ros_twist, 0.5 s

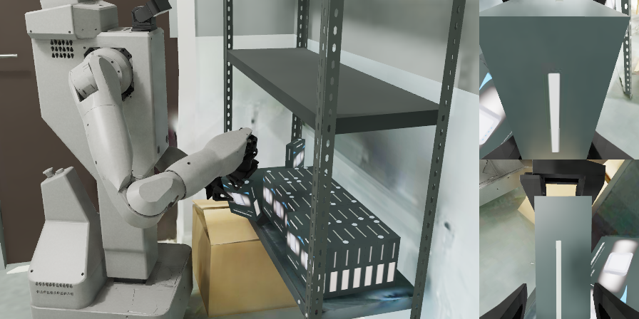R 412 -15 189, -12 47 -88, 51 79 34, 54. L 382 37 117, 86 -47 -21, -52 -79 -34, 37. Camera 599 -1686 889, -11 93 -34, 99 11 0

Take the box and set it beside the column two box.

right_twist: {linear: {x: 0.024, y: -0.055, z: 0.088}, angular: {x: 0.02, y: -0.02, z: -0.03}}
right_gripper: {position: 0.043}
left_twist: {linear: {x: -0.033, y: 0.059, z: 0.007}, angular: {x: -0.03, y: -0.01, z: 0.17}}
left_gripper: {position: 0.022}
